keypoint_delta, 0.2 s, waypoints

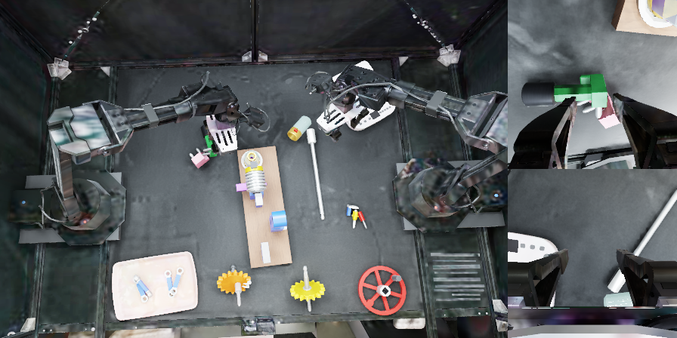R 241 957 332, 16 96 -23, -78 -1 -62, 55. L -107 999 312, -21 95 -22, 32 -15 -94, 35. Camera 1053, 0 97 23, 100 0 0

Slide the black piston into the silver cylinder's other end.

R500500500503500503496500497 L499505496494499503499499495
